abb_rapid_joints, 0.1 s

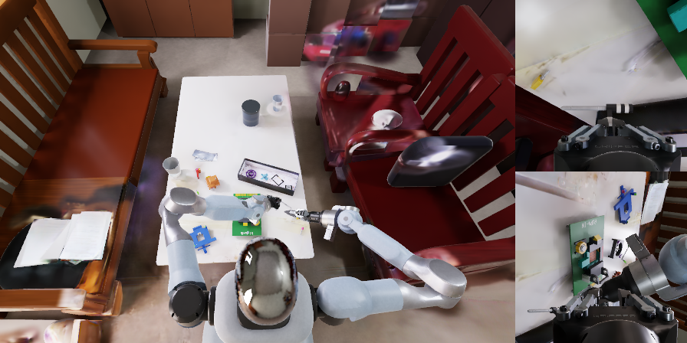R joints 15 6 -70 116 -44 27 3, 414 -146 213, 38 76 -53, -2 57 82, 27. L joints 154 73 -88 -89 69 -3 25, 552 -132 78, 50 -51 -70, 66 75 -8, 8. Camera -90 32 1383, 53 -3 -85, -3 -100 2
T_ROB_R: MoveAbsJ [15.1,5.5,-70.0,116.0,-43.9,27.1,3.4], vmax, fine, tool0;
T_ROB_R: g_MoveTo 27.2;
T_ROB_L: MoveAbsJ [153.6,73.4,-87.9,-88.9,69.2,-3.4,25.2], vmax, fine, tool0;
T_ROB_L: g_MoveTo 7.6;

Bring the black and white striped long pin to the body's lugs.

T_ROB_R: MoveAbsJ [13.1,5.5,-71.5,115.7,-37.3,25.5,5.2], vmax, fine, tool0;
T_ROB_R: g_MoveTo 26.8;
T_ROB_L: MoveAbsJ [153.8,66.8,-89.6,-92.9,67.1,-1.3,19.0], vmax, fine, tool0;
T_ROB_L: g_MoveTo 0.0;
